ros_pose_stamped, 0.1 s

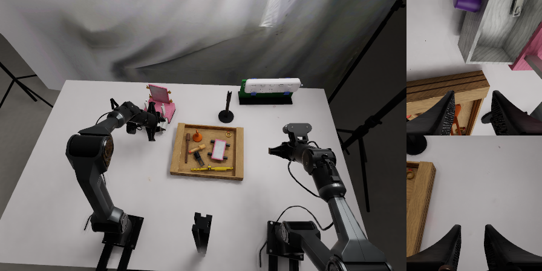R 269 -281 214, 58 5 -81, 6 -100 -2, 22. L 418 199 92, 32 -42 -85, 95 8 32, 35. Camera -119 -6 930, 51 2 -86, 5 -100 0
right_pose: {position: {x: 0.2687, y: -0.2805, z: 0.2136}, orientation: {x: -0.951, y: -0.025, z: -0.307, w: 0.016}}
right_gripper: {position: 0.0221}
left_pose: {position: {x: 0.4178, y: 0.1988, z: 0.0924}, orientation: {x: 0.676, y: 0.683, z: -0.039, w: 0.273}}
left_gripper: {position: 0.0348}

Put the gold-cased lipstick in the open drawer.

right_pose: {position: {x: 0.2687, y: -0.2804, z: 0.2137}, orientation: {x: -0.951, y: -0.025, z: -0.307, w: 0.017}}
right_gripper: {position: 0.0225}
left_pose: {position: {x: 0.4003, y: 0.1648, z: 0.0847}, orientation: {x: 0.640, y: 0.715, z: -0.068, w: 0.273}}
left_gripper: {position: 0.0354}
